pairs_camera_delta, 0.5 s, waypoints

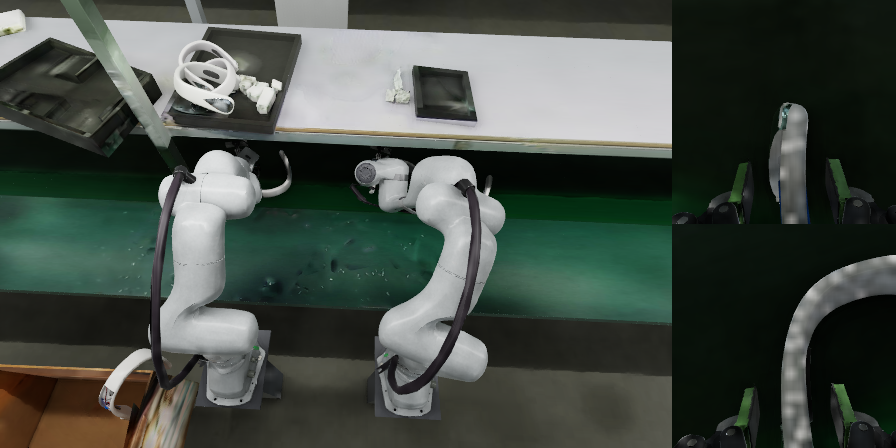R 168 -209 1475, 21 -13 97, 94 30 -16, 54. L -384 -228 1484, -13 -15 98, 98 -18 11, 54. Camera 1211, 1 -49 -87

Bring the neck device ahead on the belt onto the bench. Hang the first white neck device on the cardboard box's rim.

R: position x=+0 y=+0 z=+0 rotation rx=-0.1 ry=-0.3 rz=+0.1 grip=-1 | L: position x=+0 y=-1 z=-3 rotation rx=+0.3 ry=-0.2 rz=+0.0 grip=+1
